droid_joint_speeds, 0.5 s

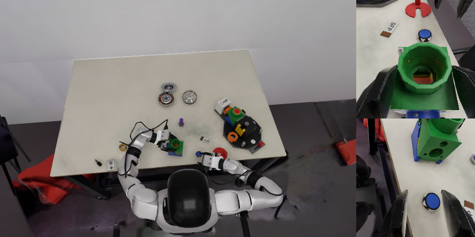R joints -12 -78 46 -21 28 -11 18, 233 -93 65, 43 77 -47, 89 -27 37, 39. L joints -53 37 -45 38 -31 -6 -78, 305 29 80, -14 -87 -48, -99 17 -2, 59. Camera -100 35 1049, 49 -3 -87, -5 -100 0

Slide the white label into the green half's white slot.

[-0.56, 0.01, -0.01, -0.04, 0.39, 0.90, 0.28, 0.52, -0.02, 0.06, 0.05, 0.05, -0.02, -0.03, -0.12, 0.28]
